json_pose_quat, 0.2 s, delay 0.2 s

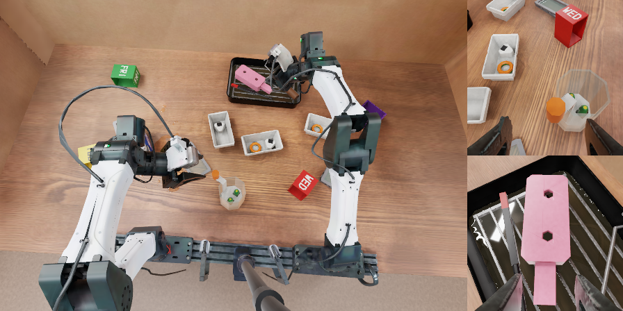R 574 -72 108, 40 58 -72, 83 -56 1, 37. L 201 132 202, 18 -82 -54, -98 -22 1, 53. Camera -19 39 858, 37 1 -93, 6 -100 1
{"right": {"position": [0.574, -0.072, 0.108], "rotation": [0.174, -0.817, -0.436, -0.335], "gripper": 0.037}, "left": {"position": [0.201, 0.132, 0.202], "rotation": [0.305, 0.687, -0.546, 0.371], "gripper": 0.053}}

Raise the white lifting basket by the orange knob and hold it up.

{"right": {"position": [0.574, -0.072, 0.109]}, "left": {"position": [0.196, 0.128, 0.206], "rotation": [0.317, 0.670, -0.551, 0.384], "gripper": 0.054}}
